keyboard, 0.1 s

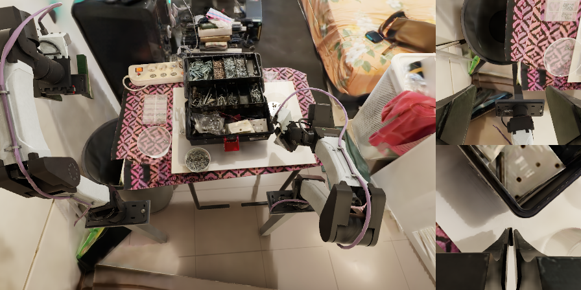R 211 794 425, -59 67 46, 56 -7 82, 6. L -405 549 441, -2 89 46, 100 -1 6, 87. Camera 836, 0 89 46, 100 1 0

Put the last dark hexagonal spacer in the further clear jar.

R> f2 x6
